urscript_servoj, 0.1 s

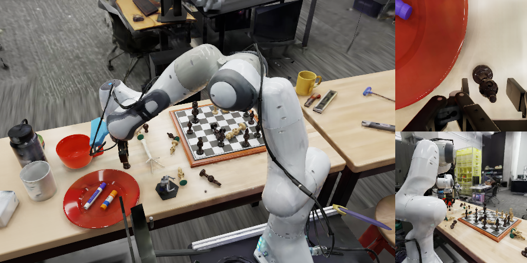R joints 31 25 13 -108 -10 132 148, 459 434 41, 0 0 -100, 99 -14 0, 50. Camera -514 458 965, 73 -24 -64, -31 -95 0
servoj([0.5476, 0.4321, 0.2263, -1.8855, -0.1660, 2.3064, 2.5748])
rq_move(110)

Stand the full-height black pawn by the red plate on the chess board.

servoj([0.5485, 0.4265, 0.2260, -1.8901, -0.1654, 2.3044, 2.5774])
rq_move(112)
